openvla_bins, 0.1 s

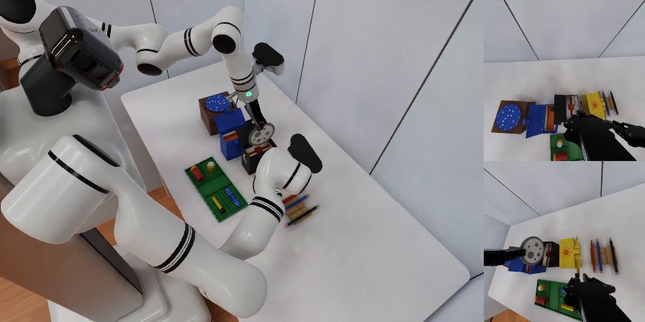R 73 69 867, -3 14 99, 52 85 -11, 15. L 50 -101 890, 23 49 84, 47 70 -54, 4. Camera 847, 0 -61 -80

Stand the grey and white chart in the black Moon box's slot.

128 128 128 128 128 128 55 129 129 128 127 128 128 0
